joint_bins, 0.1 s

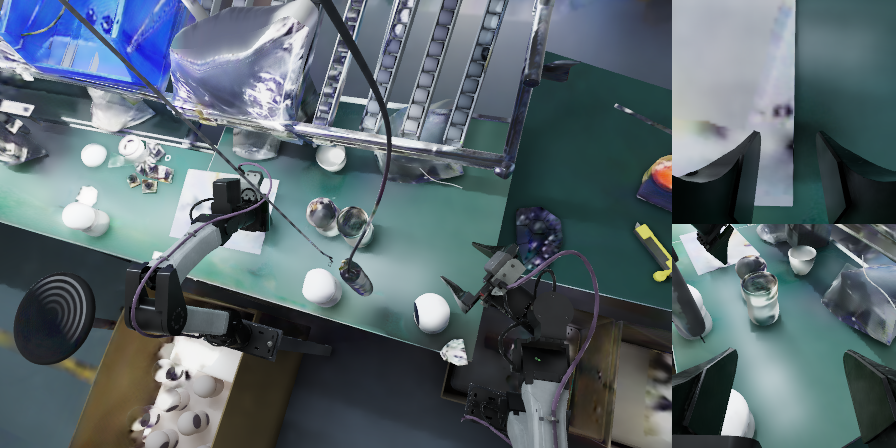R joints 7 51 30 16 -53 -3, 255 -171 376, 49 87 -5, 87 -49 -1, 87. L joints 7 87 42 -14 2 4, 315 380 155, 51 3 -86, 6 -100 -1, 45. Camera 54 -184 1259, 24 29 -92, 26 -94 -23

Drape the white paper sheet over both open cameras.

128 128 128 128 128 128 255 128 130 126 132 127 127 131
